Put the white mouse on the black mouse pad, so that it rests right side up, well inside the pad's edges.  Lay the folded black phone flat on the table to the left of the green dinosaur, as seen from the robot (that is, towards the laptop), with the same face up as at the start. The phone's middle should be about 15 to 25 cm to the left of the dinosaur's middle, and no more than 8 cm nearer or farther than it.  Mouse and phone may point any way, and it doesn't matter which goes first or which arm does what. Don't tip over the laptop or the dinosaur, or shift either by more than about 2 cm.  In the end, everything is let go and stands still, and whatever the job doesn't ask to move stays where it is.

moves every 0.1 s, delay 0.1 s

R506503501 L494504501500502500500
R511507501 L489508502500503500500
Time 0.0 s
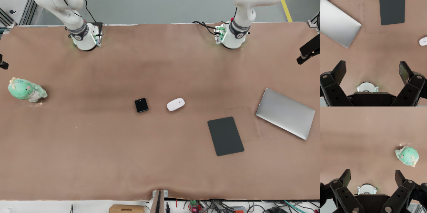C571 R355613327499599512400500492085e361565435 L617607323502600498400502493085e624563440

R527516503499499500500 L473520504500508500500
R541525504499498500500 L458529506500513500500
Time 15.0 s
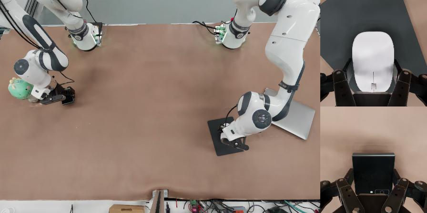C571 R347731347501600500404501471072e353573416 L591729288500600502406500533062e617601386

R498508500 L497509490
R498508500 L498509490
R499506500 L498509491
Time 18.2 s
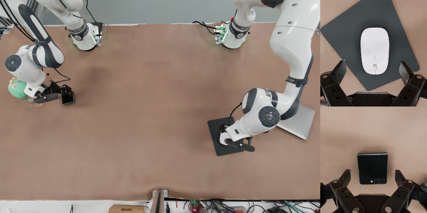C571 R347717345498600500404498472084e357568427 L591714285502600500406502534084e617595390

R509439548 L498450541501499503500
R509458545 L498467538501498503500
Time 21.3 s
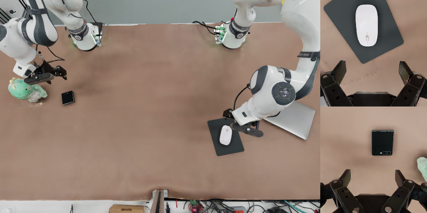C571 R350697360500600500405500470084e366562456 L591697298499600501406499533084e619581403

hold
hold
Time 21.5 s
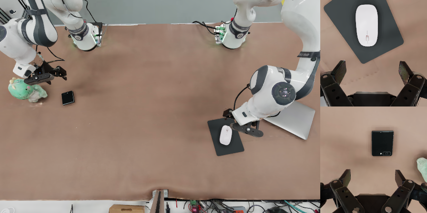C571 R350697359500600500405500470084e366562456 L591697298499600501406499533084e619581403

done
